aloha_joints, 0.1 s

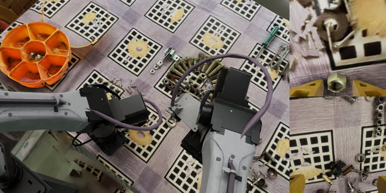R joints 19 105 87 -61 1 -68, 367 -106 119, 18 6 -98, 98 -6 18, 69. L joints -33 97 54 -48 1 -24, 226 87 16, -2 0 -100, -14 -99 0, 28. Camera 154 -91 749, 29 23 -93, 61 -79 0
[-0.570, 1.696, 0.936, -0.832, 0.013, -0.418, 0.29, 0.328, 1.841, 1.520, -1.065, 0.011, -1.182, 0.74]

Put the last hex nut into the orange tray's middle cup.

[-0.570, 1.696, 0.936, -0.832, 0.013, -0.416, 0.11, 0.328, 1.841, 1.520, -1.065, 0.011, -1.182, 0.75]
